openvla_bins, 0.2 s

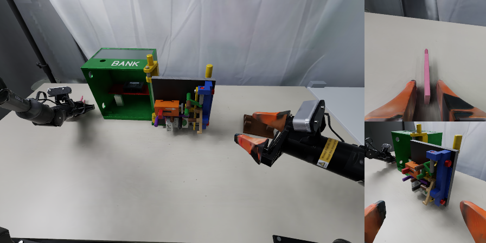R 166 13 395, -70 -31 64, 70 -48 53, 99. L -456 -69 736, -15 -25 96, 98 -13 12, 23. Camera 481, 0 -72 -70

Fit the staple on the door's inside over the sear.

128 128 128 128 128 128 255 128 128 128 128 128 128 48
